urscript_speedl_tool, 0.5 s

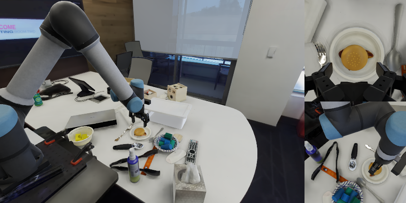R -92 576 796, -1 100 0, 86 1 -51, 85. Camera 658, 0 46 89, 100 1 0

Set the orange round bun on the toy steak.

speedl(in_tool([0.001, 0.001, 0.003, 0.00, 0.00, 0.00]), a=5)
rq_move(1)
